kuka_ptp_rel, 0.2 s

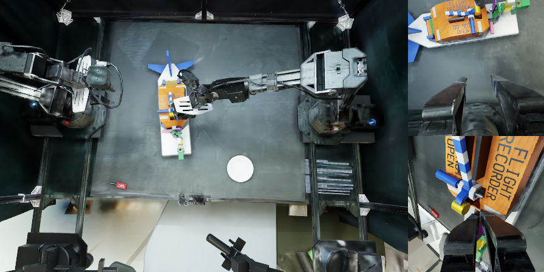R joints -3 21 9 29 25 49, -28 80 98, -19 59 -79, 23 -75 -62, 0. L joints -7 -49 40 4 71 -7, -6 266 257, 0 -48 -88, -100 1 0, 31. Camera -248 -16 963, 18 0 -98, 3 -100 0

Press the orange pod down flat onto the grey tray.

R: PTP_REL {A1 0.00, A2 0.00, A3 0.18, A4 0.57, A5 -0.35, A6 -0.52}
R: GRIP(0.4)
L: GRIP(30.4)
